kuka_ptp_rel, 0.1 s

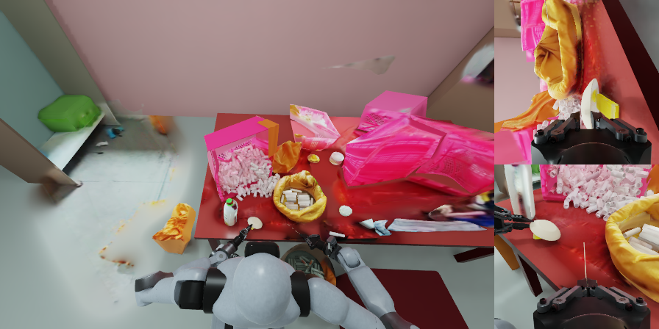R joints 51 -29 -113 118 43 -7 -36, 329 -291 112, 58 57 -58, 70 -71 0, 1. L joints 59 -42 32 -109 57 22 -13, 397 3 55, 77 -60 -22, -18 14 -97, 16. Camera -79 45 1294, 62 0 -78, 2 -100 2

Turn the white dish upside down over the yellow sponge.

R: GRIP(0.0)
L: PTP_REL {A1 -0.45, A2 0.45, A3 0.14, A4 -1.05, A5 -0.24, A6 0.35, A7 2.69}
L: GRIP(23.9)
